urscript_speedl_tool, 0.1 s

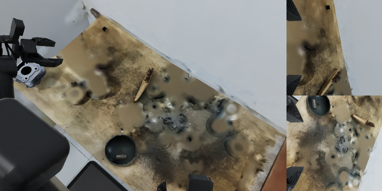R 109 661 33, 6 84 54, 99 1 -14, 89. L -359 740 577, 73 58 37, 48 -3 -88, 103. Camera 952, 0 90 45, 100 0 0

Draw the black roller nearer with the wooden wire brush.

speedl(in_tool([-0.007, -0.021, 0.009, 0.04, -0.07, -0.06]), a=5) # right
rq_move(33) # right
speedl(in_tool([0.000, 0.000, 0.000, 0.00, 0.00, 0.00]), a=5) # left
rq_move(0) # left
